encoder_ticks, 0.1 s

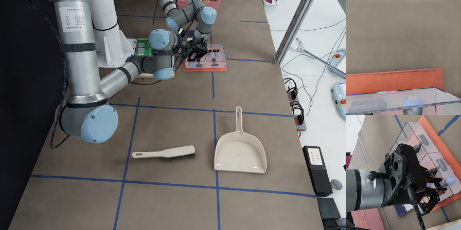R joints 34 -81 109 -23 106 116, 410 -153 226, 29 74 -61, -39 -49 -78, 38. L joints -32 -157 -52 -98 -123 21, 474 -62 28, -21 -1 -98, -98 -6 21, 27. Camera 417 -1132 1000, -3 57 -82, 100 6 1
2435,1128,3286,1782,3260,3369,38,1685,260,1452,934,647,2289,27

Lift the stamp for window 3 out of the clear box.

2435,1128,3286,1782,3260,3369,38,1687,257,1460,929,644,2288,0
